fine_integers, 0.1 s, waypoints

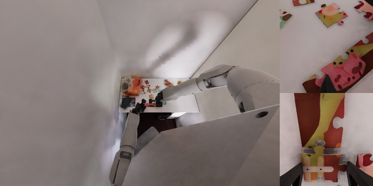R 319 -351 20, -2 1 -100, 77 -64 -2, 54. L 411 -226 31, 19 -74 -64, -97 -25 0, 0. Base. Head -38 65. Camera 183 7 983, 35 -27 -90, -62 -79 0
31935,-35067,2020,-28342,-13218,252,5447,41082,-22620,3093,19451,-14967,9061,0,0,0,0,-6679,11291

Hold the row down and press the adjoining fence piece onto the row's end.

32078,-35049,2156,-28420,-13138,127,4858,41206,-22484,2921,19405,-14980,9032,0,0,0,10,-6679,11269
